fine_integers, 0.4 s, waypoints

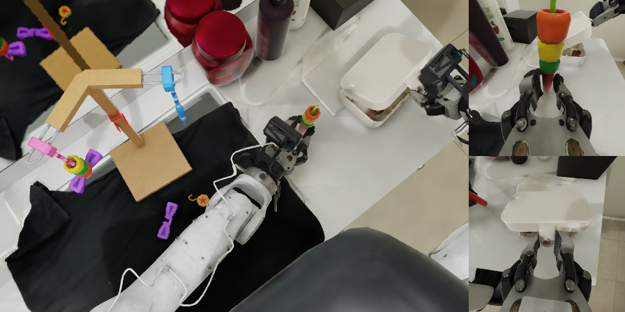R 246 -513 107, 71 10 -70, 14 -99 0, 29. L 332 -285 62, 26 -95 -18, -96 -27 3, 21. Camera 211 -7 980, 17 -13 -98, -61 -79 0
24577,-51277,10686,-28407,-1979,-12027,2889,33206,-28486,6210,15595,-11570,12746,2106

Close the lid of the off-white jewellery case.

23561,-51437,8514,-27826,-1900,-13080,2196,33209,-28486,6205,15594,-11567,12755,0
